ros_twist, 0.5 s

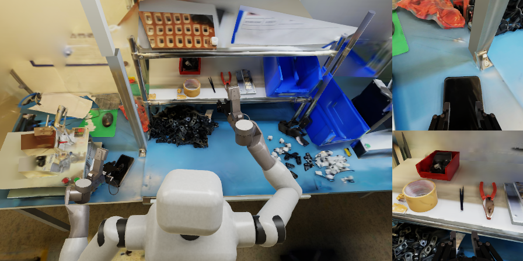R 576 -156 316, 91 22 -34, 23 -97 -1, 24. L 379 367 66, 73 -29 -61, -36 -93 1, 41. Camera -140 -3 1133, 56 -2 -83, -2 -100 1

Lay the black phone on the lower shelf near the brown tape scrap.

right_twist: {linear: {x: 0.000, y: -0.001, z: 0.000}, angular: {x: 0.00, y: 0.00, z: 0.00}}
right_gripper: {position: 0.026}
left_twist: {linear: {x: 0.027, y: -0.011, z: -0.005}, angular: {x: 0.00, y: 0.00, z: 0.00}}
left_gripper: {position: 0.039}
